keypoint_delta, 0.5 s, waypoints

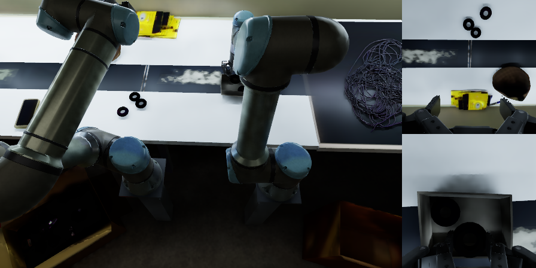R 142 922 815, 0 100 0, -99 0 10, 47. L -285 556 740, 1 88 48, -100 -2 5, 88. Camera 976, -2 87 49, 100 2 0

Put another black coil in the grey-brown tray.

R504527501460499503540500495
